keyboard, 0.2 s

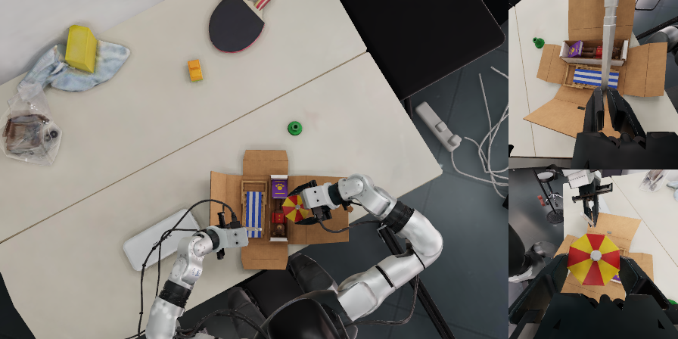R 100 1183 68, -80 54 -27, -26 9 96, 63. L -39 1249 22, 59 76 26, 18 19 -97, 8. Camera 1354, 0 99 14, 100 0 0

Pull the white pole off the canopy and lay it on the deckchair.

R> d37 f16 w4 i1 e4 l4 x10 L> d6 f6 w9 i4 e13 j8 x8
